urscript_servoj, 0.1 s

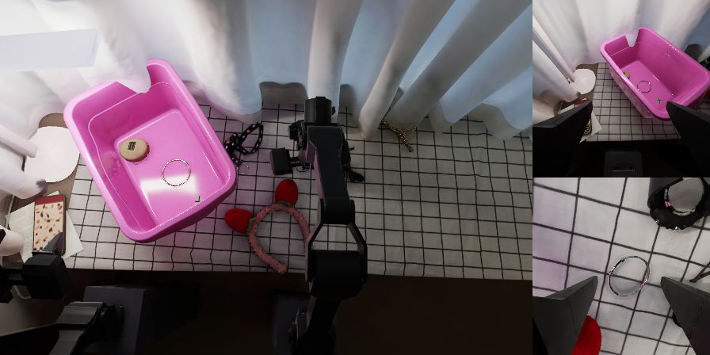R joints 2 116 81 -46 -2 -11, 409 -210 19, 16 4 -99, 22 -97 0, 73. L joints 2 45 85 -84 1 1, 153 231 339, 73 1 -68, 1 -100 0, 86. Camera 121 -125 859, 28 1 -96, 6 -100 0
servoj([0.0330, 2.0316, 1.4159, -0.7971, -0.0359, -0.1910]) # right
rq_move(38) # right
servoj([0.0407, 0.7776, 1.4922, -1.4626, 0.0229, 0.0141]) # left
rq_move(1) # left

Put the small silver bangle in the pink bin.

servoj([0.0331, 2.0397, 1.4084, -0.7823, -0.0359, -0.1921]) # right
rq_move(157) # right
